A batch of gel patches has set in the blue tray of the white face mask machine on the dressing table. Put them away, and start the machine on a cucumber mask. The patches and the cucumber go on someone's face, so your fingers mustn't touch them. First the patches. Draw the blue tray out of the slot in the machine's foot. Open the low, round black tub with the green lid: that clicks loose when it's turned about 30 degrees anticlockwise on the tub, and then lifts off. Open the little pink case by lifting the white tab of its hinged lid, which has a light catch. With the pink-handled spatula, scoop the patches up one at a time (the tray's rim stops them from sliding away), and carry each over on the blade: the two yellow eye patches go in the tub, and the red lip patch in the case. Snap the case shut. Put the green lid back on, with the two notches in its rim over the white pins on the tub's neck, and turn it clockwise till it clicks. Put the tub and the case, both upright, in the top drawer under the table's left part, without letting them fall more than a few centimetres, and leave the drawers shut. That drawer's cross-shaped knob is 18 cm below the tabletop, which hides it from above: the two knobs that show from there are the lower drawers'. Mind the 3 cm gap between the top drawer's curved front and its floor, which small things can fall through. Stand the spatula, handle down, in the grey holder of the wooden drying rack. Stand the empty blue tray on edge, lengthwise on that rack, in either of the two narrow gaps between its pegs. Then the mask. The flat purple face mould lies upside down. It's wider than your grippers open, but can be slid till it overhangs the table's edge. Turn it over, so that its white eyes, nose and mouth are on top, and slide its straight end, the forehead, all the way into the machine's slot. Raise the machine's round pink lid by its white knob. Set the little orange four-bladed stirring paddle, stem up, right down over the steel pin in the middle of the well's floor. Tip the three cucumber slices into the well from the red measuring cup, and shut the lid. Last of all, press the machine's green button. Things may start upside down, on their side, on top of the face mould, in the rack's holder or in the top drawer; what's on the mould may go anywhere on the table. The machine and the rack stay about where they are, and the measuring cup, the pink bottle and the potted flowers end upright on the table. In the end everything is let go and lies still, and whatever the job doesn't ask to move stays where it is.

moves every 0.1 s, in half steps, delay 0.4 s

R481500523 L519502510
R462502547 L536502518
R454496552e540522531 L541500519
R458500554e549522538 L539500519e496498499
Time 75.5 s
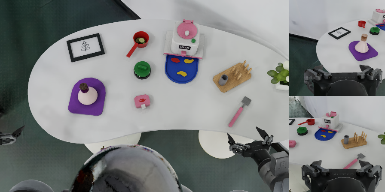C568 R586749320483557580598499521102e572709175 L386750331533558575591502458102e403719199

R461508557 L543502519e494496499
R460506566 L549502518498502500500
R474504546 L532500512
R475506545492504501500e654448557 L532498514
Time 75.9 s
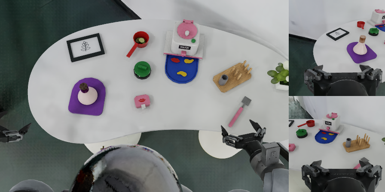C568 R580750328484558580598499520102e576714180 L392750334533558575591502458102e404721199

R477514557484508500500e745388606 L538500517
R466526563475504495500e740394657 L551498522498502500500e493502507
R477528541479502493500e651428630 L532498514e486494502
R483522544481504492460e595458633 L534496514
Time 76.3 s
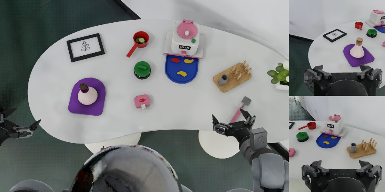C568 R574750339484557581598500519102e586719191 L399751337533558574591502458102e404720199

R477520557482508498460 L540502515
R477514569481506496460 L551498522
R484508548490504497460e532480609 L532498514e491498505
R492508551489504495462 L532498514500500500460e484494504
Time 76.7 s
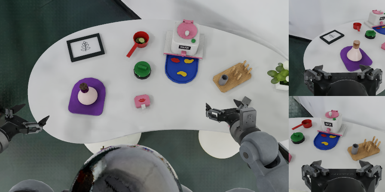C568 R570754349489567574599502514098e619705213 L407751340533559574591501458102e403721201

R483522557482508498475 L538502515498500502460
R481518575484510498489 L553500520500502500466
R486508552492506499500 L534498514500502500485
R488514550490506499500e490488582 L534506510e438458508
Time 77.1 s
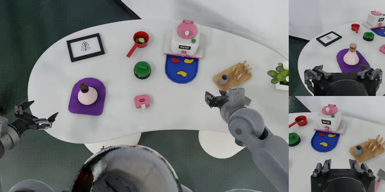C568 R566757359493575566600502509042e627703238 L414751344533559574591501458098e402722202

R487526554482508500500e485484601 L538508517
R489526572482510498500 L549508518
R494516551490506497500 L532502514e445464525
R492522547488506500500e477484571 L530504514e449470531
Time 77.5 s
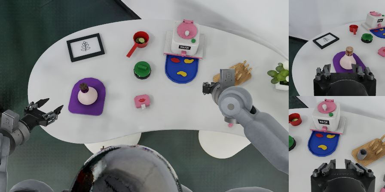C568 R563761369497582558600502503024e626704259 L421751348533559574591501458060e395718204

R492532551482510498500e471474586 L533512518496502502500
R496528561484510498500 L539510519
R498522547488508498500 L525504519
R502524534488506498500e477476553 L520510512e470482530
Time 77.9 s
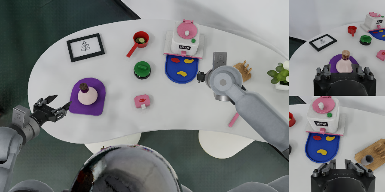C568 R560765380500588548600502497024e621702276 L428752351533559573591501458060e385712208

R498522529490504499500e482472549 L514510514e466476531
R504516528492506499500 L511510511
R501516522494504499500 L509508509
R498514516494502499500 L507504509e471476526
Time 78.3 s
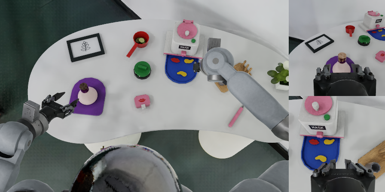C568 R559771389503592538600501491024e615699290 L434754355533560572591501458060e380711215

R498510512494502501500e493468527 L505504507e463464529
R500506512e497464527 L504508503
R504506514498502498500 L506510501
R499508510 L505504505e473470526
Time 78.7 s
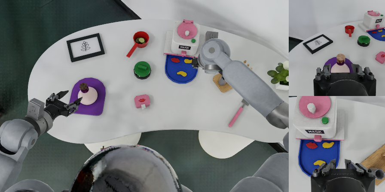C568 R559774394505594533599499488024e612695297 L437755357533560572591501457060e376708219

R497508508496502501500e491474523 L503502508e464458533
R499506506e495464523 L500506502
R503500508 L500506498
Le491488509
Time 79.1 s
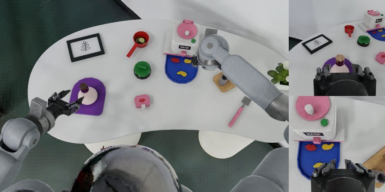C568 R559776396505595530599499487024e611690301 L438756358533560572591501457060e371704223

R496502499 Le491488509
hold
L500504498
hold
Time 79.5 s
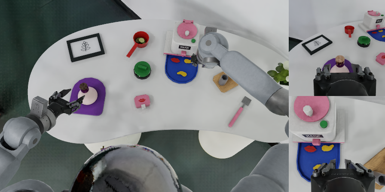C568 R560777397505596529599499486024e610686304 L439756359533560572590501457060e367699226

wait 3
R501516504 L506514515498500502500
R501528506 L512524529
R504534503 L512524531e483490557
R504524501e494480515 L504518520e475470545
R504518503e494470517 L502514516
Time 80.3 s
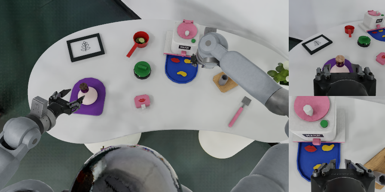C568 R559777397505596529599499486024e609686304 L439757359533561572590501457060e366698228

R509510507 L506512515
R507510505 L506510515e494492529
R502510504 L506508513e490484530
R502510502e494478513 L503506512
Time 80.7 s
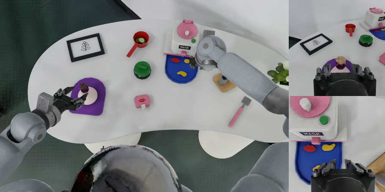C568 R558782398504596528599500486024e608686306 L441761364533562572590502457060e364696237

R502508500e494472515 L503504508
R506504503 L501504508
R505504505 L503504510e493488521
R502510504 L505506509e491486525
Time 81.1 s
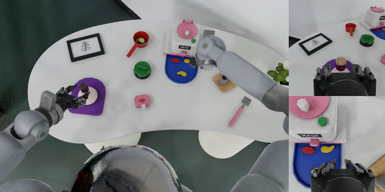C568 R559784399504596529599500486024e607684307 L442763366533562572590502457060e363696242

R504508501e492482513 L501504508
R502506500e493482511 L502502504
R506504499 L501498504
R504504498500502498476 L502496504500500500460
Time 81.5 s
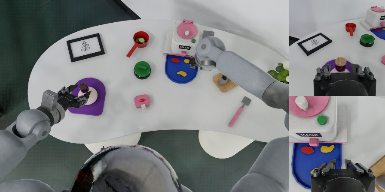C568 R559785399504596529599500486024e606680309 L443765367533562572590501457060e362695244

R504504498500502498476 L502498502500500500460
R502504498498500498485 L502498502500500498460
R502502498 L502498502500500498469
R501502496 L502498500500500500469
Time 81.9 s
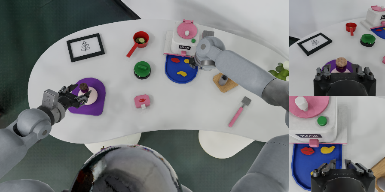C568 R559786400505596529599500486019e606678310 L443765368533562572590502457055e362695246

R499502496 L502498500500500500469
R501502496
R501502496
R501502496
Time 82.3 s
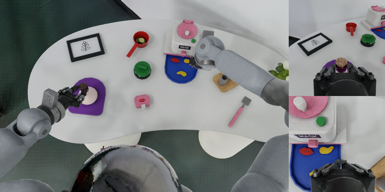C568 R559786400505596529599499485003e606678310 L443765368533562572590502457032e362695246

R501502496
R501502496
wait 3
R497502478
R495502458
R492502449 L493478507502502500490
R491502447 L485460510e478446515
R492500455500496502497 L459466527502504500490e474434521
R493500463500490500497 L442486536502508502490
R497500474502492500497e513480492 L434502537
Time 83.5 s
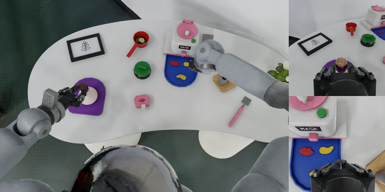C568 R559786394506596528599498486003e608678308 L443765368533562571590501457032e361693246

R496498484500484500497e510474497 L434502537500504502490
R501498492500474500497 L434500539500506500490
R504496498500476500497 L429494543502502504490
R504496499502478500497 L433496543502504504490
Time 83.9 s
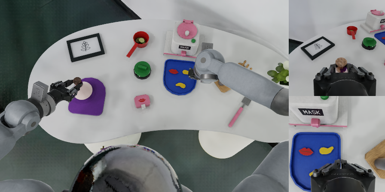C568 R557786386504596529599499489004e612677305 L436760372536561570589500454032e358684249

R499496504502474500497e499468506 L435496541502506502490
R499496504500478500497e496460513 L431498541502502502490
R501496506502476498497 L432502539502504502490
R497496508502470500497 L433502541502506502490
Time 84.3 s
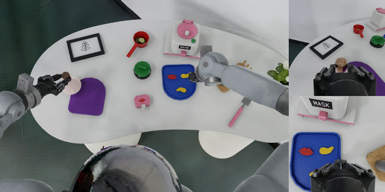C568 R556786384499596528600499506004e614673304 L425761378539562568586500450032e357681251

R497496506502478500497 L442502534
R497496508502476500497e486460518 L466516520
R491496509502466500497e479452525 L489534507e512540500
R493496509502462498497 L494536501e512536498
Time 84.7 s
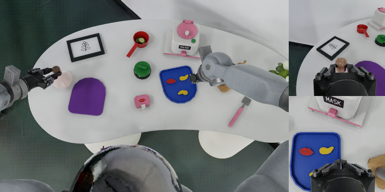C568 R555786383494596528597499525004e614668305 L414761385543562566584501445032e358682254

R493496509502464498497 L492522503
R489496509502464500497 L493506505
R483496508502462500497e465460529 L497502504
R483496508502462500497e458456534 L496498502500502500533
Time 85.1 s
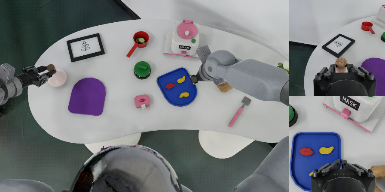C568 R554786383487596525589500546004e612662308 L409765388543562566584501445032e359687255

R487496508502462498497 L496498502500502500533
R487496508502464498497 L494500503502500502529
R480498504502462500497 L496502501500500502512
R476498503502462500497 L496504499
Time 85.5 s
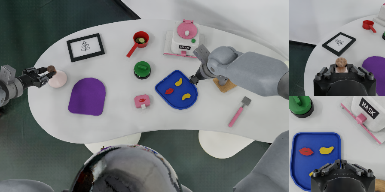C568 R551786383480596521573500568004e608657311 L408767389543562566584501445033e360690255

R478498503502462500497e463484523
R476498499502462500497e465488523
R477498497502462500497 L498502498
R475498495500462500497 L488490485
